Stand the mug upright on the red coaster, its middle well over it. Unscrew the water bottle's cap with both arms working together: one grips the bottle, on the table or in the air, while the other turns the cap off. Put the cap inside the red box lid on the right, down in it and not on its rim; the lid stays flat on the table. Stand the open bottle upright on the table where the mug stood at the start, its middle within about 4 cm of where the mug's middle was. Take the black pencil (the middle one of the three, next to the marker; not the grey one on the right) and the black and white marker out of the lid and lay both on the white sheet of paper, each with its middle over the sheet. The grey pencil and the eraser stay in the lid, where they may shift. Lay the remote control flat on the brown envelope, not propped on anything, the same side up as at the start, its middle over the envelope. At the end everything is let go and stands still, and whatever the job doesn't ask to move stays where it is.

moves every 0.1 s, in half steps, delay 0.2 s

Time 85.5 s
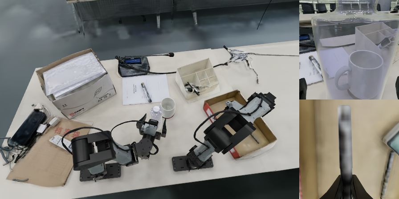C561 R604713334499600504587499549011 L505700339530506595595499470098

R433470547507500504490 L503510505500502506500
R435470548507502504490 L503510503
R434470550510502502490 L501512502
R432470551510502502490 L501512502
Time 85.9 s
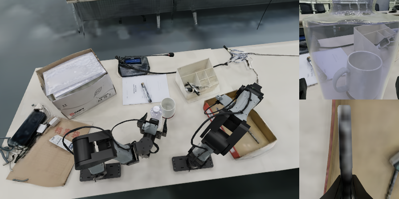C561 R593710341497600503585501553011 L506700340531506595595499469098

R432472549509502504490 L500510502
R432474549509504504490 L500504502
R430476551509504506490
R432480549509504506490
